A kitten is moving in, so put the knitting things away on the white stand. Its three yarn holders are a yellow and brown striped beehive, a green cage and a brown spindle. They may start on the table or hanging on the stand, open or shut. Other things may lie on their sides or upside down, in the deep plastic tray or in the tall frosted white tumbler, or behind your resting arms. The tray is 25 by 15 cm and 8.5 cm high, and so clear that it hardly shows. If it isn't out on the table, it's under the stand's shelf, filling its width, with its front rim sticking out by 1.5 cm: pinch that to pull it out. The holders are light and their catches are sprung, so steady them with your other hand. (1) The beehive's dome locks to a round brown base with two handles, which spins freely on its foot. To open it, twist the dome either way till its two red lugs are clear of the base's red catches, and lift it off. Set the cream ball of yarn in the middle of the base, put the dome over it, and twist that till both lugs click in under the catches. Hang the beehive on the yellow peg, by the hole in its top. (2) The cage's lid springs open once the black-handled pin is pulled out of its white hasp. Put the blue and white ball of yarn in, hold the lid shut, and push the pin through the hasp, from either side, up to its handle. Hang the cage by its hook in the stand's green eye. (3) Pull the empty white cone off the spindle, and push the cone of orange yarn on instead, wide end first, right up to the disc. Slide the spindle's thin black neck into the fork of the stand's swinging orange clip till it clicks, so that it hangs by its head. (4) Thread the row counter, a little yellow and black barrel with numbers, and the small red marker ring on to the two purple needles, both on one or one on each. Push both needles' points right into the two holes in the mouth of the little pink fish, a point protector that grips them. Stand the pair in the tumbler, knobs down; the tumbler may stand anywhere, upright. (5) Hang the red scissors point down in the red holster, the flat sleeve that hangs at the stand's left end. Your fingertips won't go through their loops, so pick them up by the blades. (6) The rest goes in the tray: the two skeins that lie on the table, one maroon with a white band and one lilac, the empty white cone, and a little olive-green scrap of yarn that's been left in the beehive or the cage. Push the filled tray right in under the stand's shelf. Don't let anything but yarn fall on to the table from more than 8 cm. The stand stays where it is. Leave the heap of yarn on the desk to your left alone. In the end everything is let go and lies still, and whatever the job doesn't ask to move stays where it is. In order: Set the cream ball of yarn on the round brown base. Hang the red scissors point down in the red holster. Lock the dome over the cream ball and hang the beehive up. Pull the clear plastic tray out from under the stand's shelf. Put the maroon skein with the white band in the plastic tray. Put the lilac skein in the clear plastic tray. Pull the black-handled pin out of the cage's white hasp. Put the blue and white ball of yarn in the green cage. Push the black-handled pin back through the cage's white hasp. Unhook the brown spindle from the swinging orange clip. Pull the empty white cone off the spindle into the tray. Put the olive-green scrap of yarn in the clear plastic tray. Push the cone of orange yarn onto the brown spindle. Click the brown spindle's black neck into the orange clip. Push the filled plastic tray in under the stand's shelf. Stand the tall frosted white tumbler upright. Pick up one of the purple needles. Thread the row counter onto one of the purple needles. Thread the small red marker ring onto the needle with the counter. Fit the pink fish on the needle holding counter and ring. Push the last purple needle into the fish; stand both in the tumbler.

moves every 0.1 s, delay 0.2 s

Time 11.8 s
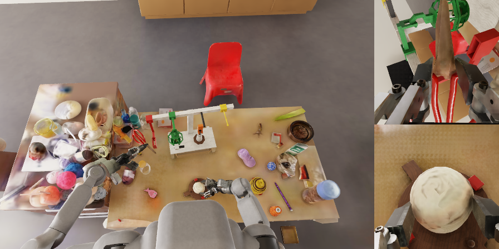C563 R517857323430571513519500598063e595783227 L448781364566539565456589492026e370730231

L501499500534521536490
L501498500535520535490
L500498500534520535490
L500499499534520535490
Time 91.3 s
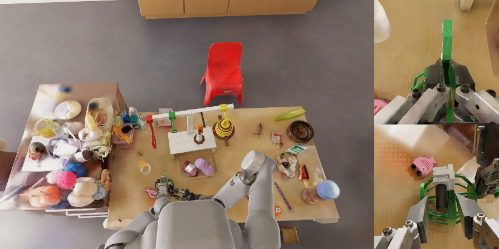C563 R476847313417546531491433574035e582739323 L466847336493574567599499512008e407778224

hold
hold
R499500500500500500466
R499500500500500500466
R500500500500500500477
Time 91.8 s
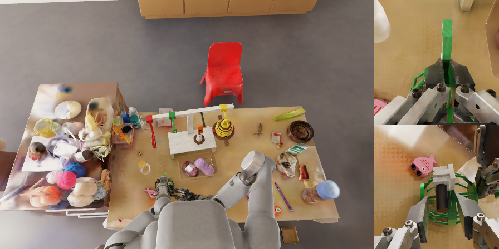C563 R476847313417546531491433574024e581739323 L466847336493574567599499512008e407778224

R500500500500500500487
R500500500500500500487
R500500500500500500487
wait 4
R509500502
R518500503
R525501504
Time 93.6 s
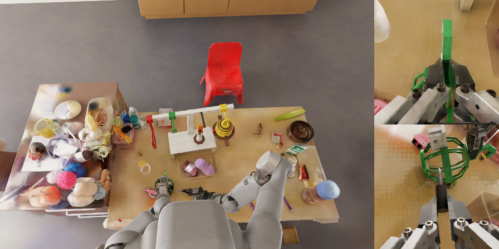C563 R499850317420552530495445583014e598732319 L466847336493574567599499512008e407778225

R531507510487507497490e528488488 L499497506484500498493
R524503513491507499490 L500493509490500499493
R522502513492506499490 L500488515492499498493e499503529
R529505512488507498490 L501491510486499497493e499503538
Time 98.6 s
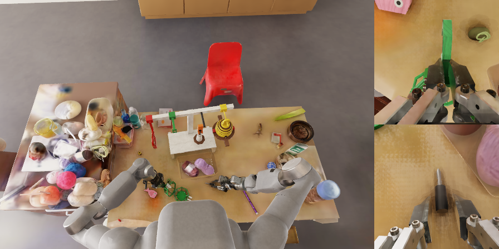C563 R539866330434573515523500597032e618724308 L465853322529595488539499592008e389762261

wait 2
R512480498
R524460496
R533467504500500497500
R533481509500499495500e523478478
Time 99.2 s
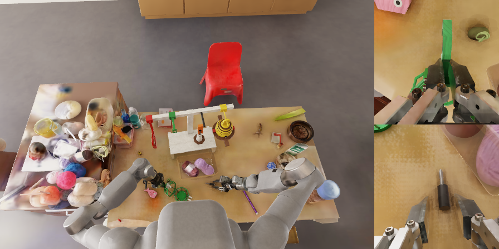C563 R544859328434573514522501598033e622720305 L465853323529595488539499592008e389762262

R533487511500498494500e520484479
R522491510501500497500
R521494512501499496500
R528497512500498493500
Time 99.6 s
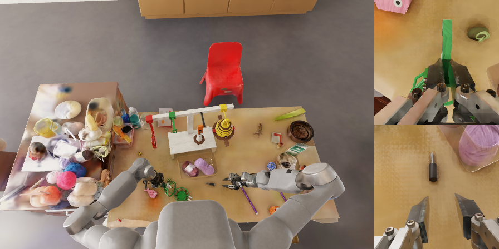C563 R556854331439578513520500598033e630711298 L465853323529595488539499592008e389762262

R536498517500498491500
R526498513500499494500
R526498513500499494500e506497491
R532499511500498493500e507497490
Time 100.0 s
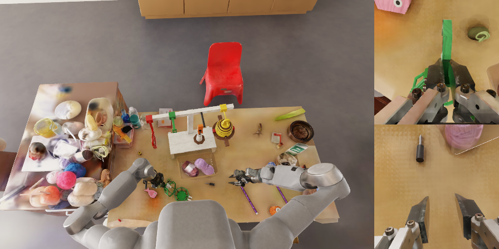C563 R567853335446584510517499599033e631707296 L465853323529595488539499592008e389762262

R535497518501498493500
R525498514500498495500
R526498513500499494500
R532499512500498492500
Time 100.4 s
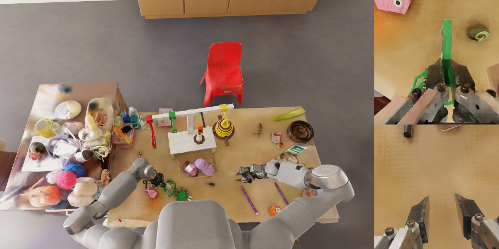C563 R578852339453588508513498599033e633705293 L465853323529595488539499592008e389762262

R536498516500497491500e503498495
R525499512500498494500e503501495
R523498514501500495500
R531499511500498493500
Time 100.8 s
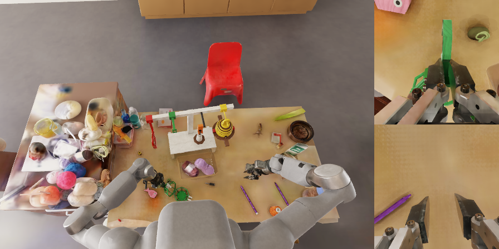C563 R590852343463593506510498599033e633704293 L465853323529595488539499592008e389762262

R536498516500498492500
R525498512500498494500
R525498512500498494500
R531499512499498493500e500503500
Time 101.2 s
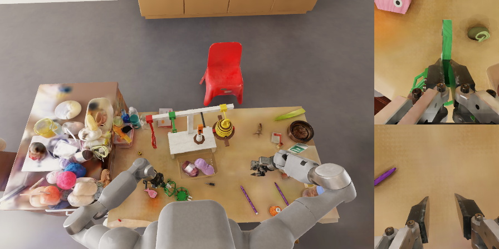C563 R602851347471596504507497600033e633703293 L465853323529595488539499592008e389762262

R536498515500497491500e500504500
R524498512501499494500
R524499511500499495500
R530498513499498493500
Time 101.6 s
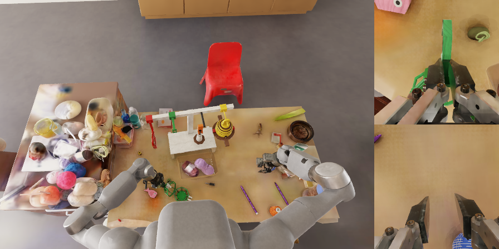C563 R614851350481598503503498600033e632704294 L465853323529595488539499592008e389762262

R534498515500497492500
R525499510500498494500
R521500507499499495500
R519500506499498495500e499505502
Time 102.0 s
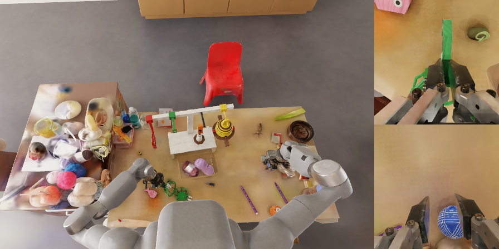C563 R625850355490599502500498600033e631704296 L465853323529595488539499592008e389762262

R518500507500498496500e500506501
R513500507500500497500
R512500504
R508500504500499498500
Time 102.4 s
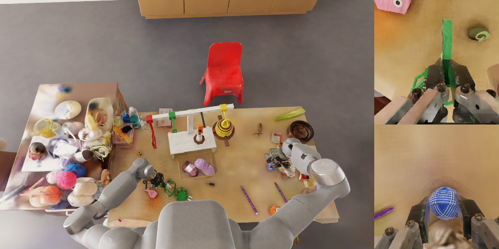C563 R633850357496600501498499600033e630705297 L465853323529595488539499592008e389762262

R507500503
R506500503500499498500
R506500502
R506500502499499498500
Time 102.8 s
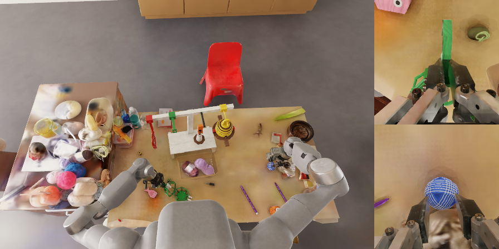C563 R635850358498600501498499600033e629705298 L465853323529595488539499592008e389762262

R506500502
R504501502
R502501500
hold
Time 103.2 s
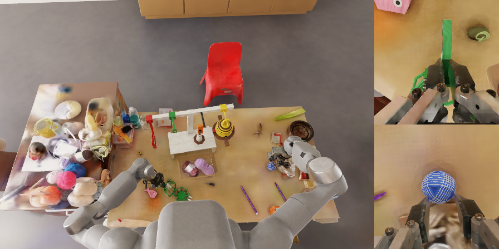C563 R638850359500600500497500600033e629706299 L465853323529595488539499592008e389762262

hold
hold
R499500500500500500540
R500500500500500500540
R500500499500500500536
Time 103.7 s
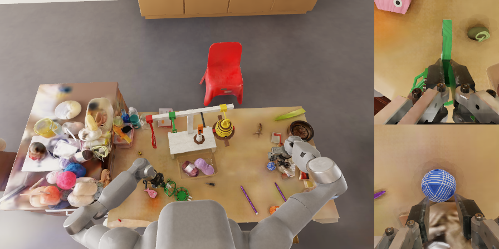C563 R638850359500600500497500600043e629706299 L465853323529595488539499592008e389762262

R500500500500500500518
R500500500500500500508
hold
hold
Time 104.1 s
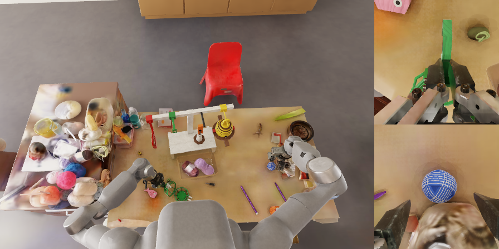C563 R638850359500600500497500600079e629706299 L465853323529595488539499592008e389762262

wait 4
R500510500
R499519499
R498521497
R498512499
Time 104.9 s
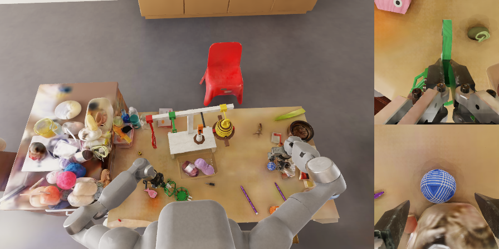C563 R638853359500600500497500600079e628707300 L465853323529595488539499592008e389762262

R499509500
R498510502
R498511500
R498508500
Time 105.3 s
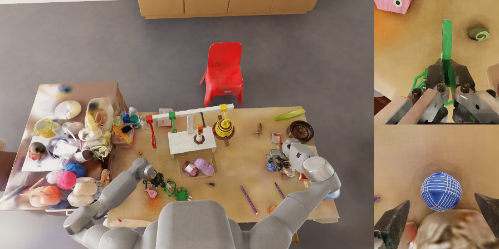C563 R638858358500600500497500600079e626711302 L465853323529595488539499592008e389762262

R498507500
R498506501
R498506501
R498506501
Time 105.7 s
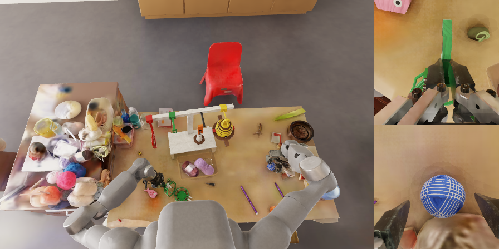C563 R638861358500600500497500600079e625713303 L465853323529595488539499592008e389762262

R498505501
R498503501
R498501501
R497501501e503502497
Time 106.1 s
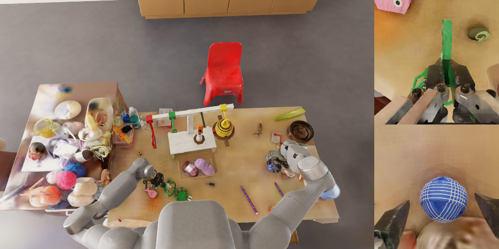C563 R638862358500600500497500600079e624715303 L465853323529595488539499592008e389762262

R497500501
hold
hold
R500501499500500500494
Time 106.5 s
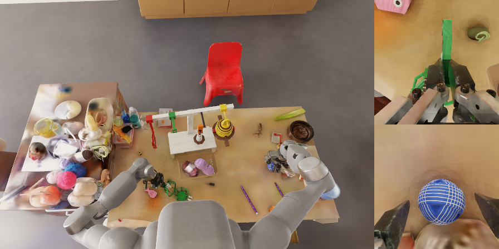C563 R637862359500600500497500600079e625715303 L465853323529595489539499592008e389762262

R500501499500500500494
R500501499500500500488
R500500500500500500488
R500500500500500500488
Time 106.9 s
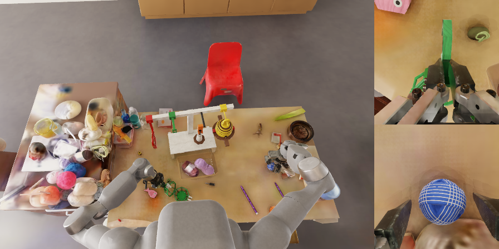C563 R637863358500600500497500600073e625716303 L465853323529595489539499592008e389762262

R500500500500500500488
R500500500500500500488
R500500500500500500488
R500500499500500500488
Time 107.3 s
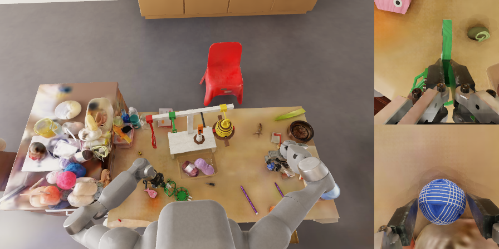C563 R637863359500600500496500600056e625716303 L465853323529595489539499592008e389762262

R500500499500500500488
R500500499500500500494
R500500500500500500494
R500500500500500500494
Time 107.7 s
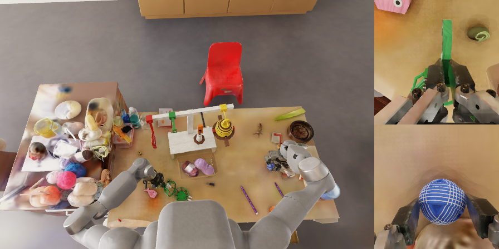C563 R637863359500600500496500600055e625715303 L465853323529595489539499592008e389762262

R500500500500500500504
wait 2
R490484496500501501490
R481467491500502502490
R470472490501502504490
R464486489501502505490
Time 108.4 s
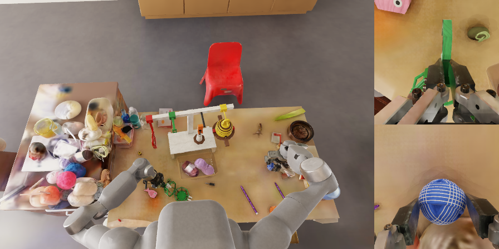C563 R634857356500600500498500600055e627712300 L465853323529595489539499592008e389762262

R463494484500502504490
R478496491e509500487
R476496491501501503490e510502486
R470495489501503504490
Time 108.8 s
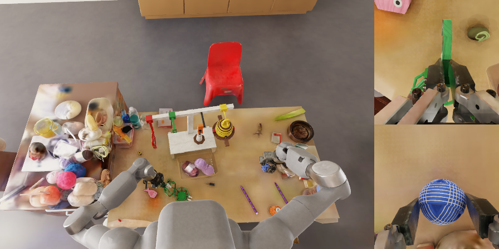C563 R622853352496600501501499600055e632706295 L465853323529595489539499592008e389762262

R463495484500503505490
R476495493501501503490
R476495492501501503490
R471494490501503503490
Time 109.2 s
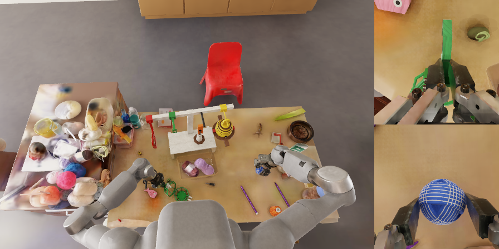C563 R611852348491600502504499600055e635706290 L465853323529595489539499592008e389762262

R463494486500503504490
R476495492500501503490e505504491
R476496493501501503490e506506490
R470496489501503504490
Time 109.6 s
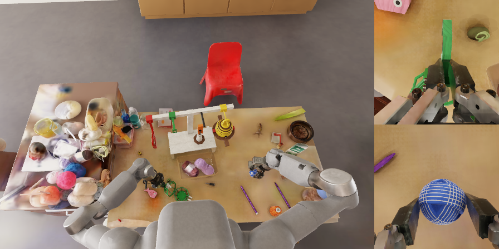C563 R601849344488599503507498600055e636705288 L465853323529595489539499592008e389762262

R462496484500502505490
R477497491500501503490
R477497491500501503490
R471497490501503503490
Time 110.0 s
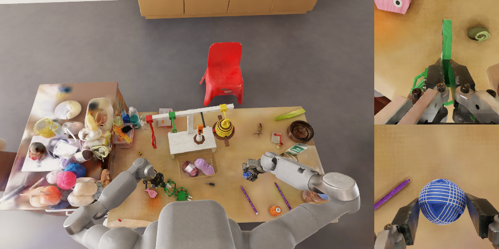C563 R590848340483599504511498599055e638707285 L465853323529595489539499592008e389762262

R463497486500502504490
R476498490
R476498492500501502490e501508498
R469498491501503503490e501510498
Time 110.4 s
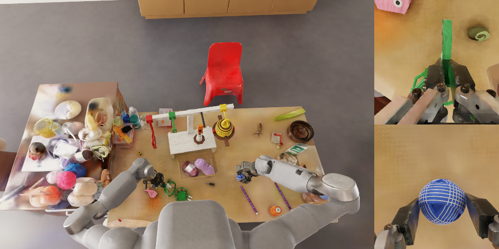C563 R579847336480598505514498599055e638708285 L465853323529595489539499592008e389762262

R461497487501502505490
R476498491
R475499492500501503490
R468499491500503503490
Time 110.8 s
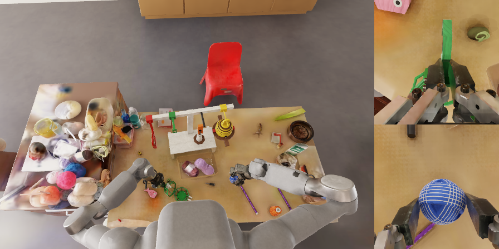C563 R568846333476597507517497598055e637711285 L465853323529595489539499592008e389762262

R461498487500502504490
R474498491
R475499491500500502490
R469499491500502503490
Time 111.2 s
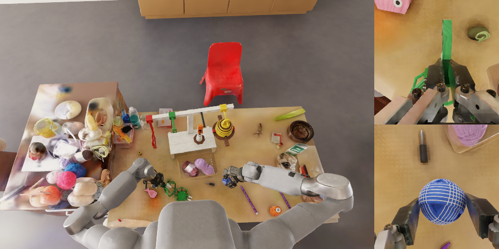C563 R557846330473596509521497598055e636713288 L465853323529595489539499592008e389762262

R460498487500501505490
R476499491
R475499491500501502490
R469499492501503503490
